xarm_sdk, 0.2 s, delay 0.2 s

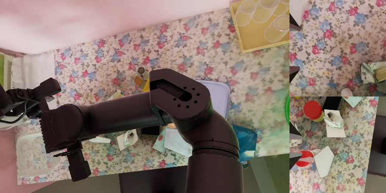R 272 75 189, 0 0 -100, -17 99 0, 23. L 387 248 156, -1 0 -100, -94 -34 1, 61. Camera 259 -257 870, 15 20 -97, -14 -97 -22
right.set_servo_cartesian([272.3, 74.7, 189.4, 179.7, -0.2, -170.3])
right.set_gripper_position(187)
left.set_servo_cartesian([387.1, 247.6, 156.4, 179.5, 0.2, -70.2])
left.set_gripper_position(488)

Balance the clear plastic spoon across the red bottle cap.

right.set_servo_cartesian([269.1, 47.6, 196.1, 179.7, -0.1, -170.6])
right.set_gripper_position(194)
left.set_servo_cartesian([387.1, 247.6, 156.4, 179.6, 0.2, -70.3])
left.set_gripper_position(492)
